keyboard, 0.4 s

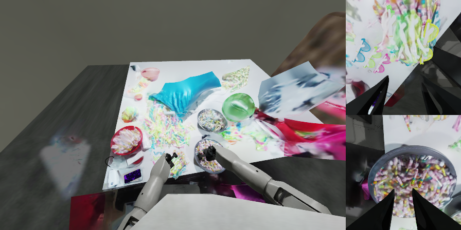R 307 964 228, 0 100 -2, -23 1 97, 36. L -54 995 175, 1 100 0, 64 -1 -77, 62. Base. Camera 1157, -1 80 60, 100 1 0

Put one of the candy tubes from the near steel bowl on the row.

R> d16 f23 s1 q11 L> a47 r12 w10
